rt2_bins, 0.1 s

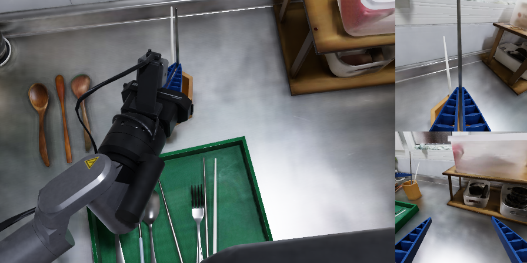R 246 -409 204, 90 37 -25, 38 -93 -1, 101. L 491 27 151, 86 -42 -31, -41 -91 9, 5. Camera 140 28 841, 31 -4 -95, -12 -99 0

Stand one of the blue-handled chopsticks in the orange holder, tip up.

0 128 128 128 128 128 128 0 128 128 124 128 128 128 255
